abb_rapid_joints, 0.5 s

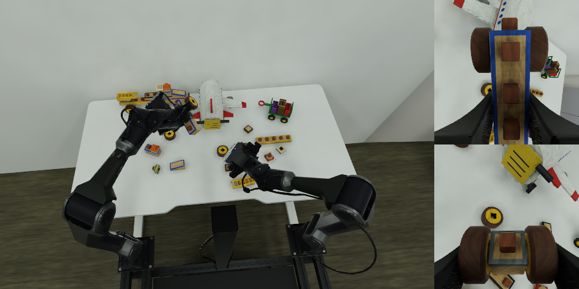R joints 51 86 -39 -80 25 68, 298 -84 152, 72 23 -65, 59 -69 42, 75. L joints -27 88 -83 -10 47 -47, 376 92 293, 52 -43 -73, 23 -76 61, 31. Camera -145 19 1007, 50 -3 -87, -7 -100 -1
T_ROB_R: MoveAbsJ [50.6,85.9,-39.1,-79.6,25.3,68.4], vmax, fine, tool0;
T_ROB_R: g_MoveTo 75.3;
T_ROB_L: MoveAbsJ [-27.0,88.1,-83.0,-9.9,46.8,-47.2], vmax, fine, tool0;
T_ROB_L: g_MoveTo 31.3;

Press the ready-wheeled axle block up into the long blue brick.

T_ROB_R: MoveAbsJ [61.8,92.6,-48.7,-74.9,38.5,70.4], vmax, fine, tool0;
T_ROB_R: g_MoveTo 34.3;
T_ROB_L: MoveAbsJ [-30.9,94.0,-82.7,-12.1,51.9,-58.0], vmax, fine, tool0;
T_ROB_L: g_MoveTo 0.0;
